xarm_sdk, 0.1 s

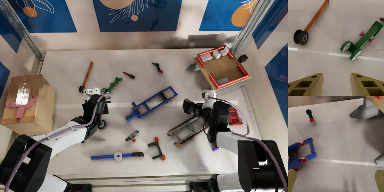R 383 -265 84, 88 24 -41, 18 -96 -20, 93. L 392 197 87, 82 11 -57, 14 -99 2, 31. Camera -37 -10 905, 48 -1 -88, -2 -100 0
right.set_servo_cartesian([382.9, -265.3, 84.4, -153.7, -63.1, -13.5])
right.set_gripper_position(850)
left.set_servo_cartesian([391.6, 197.3, 86.7, 178.2, -55.5, 9.8])
left.set_gripper_position(282)

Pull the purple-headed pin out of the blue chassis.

left.set_servo_cartesian([386.2, 169.3, 70.2, 178.4, -45.3, 15.8])
left.set_gripper_position(285)
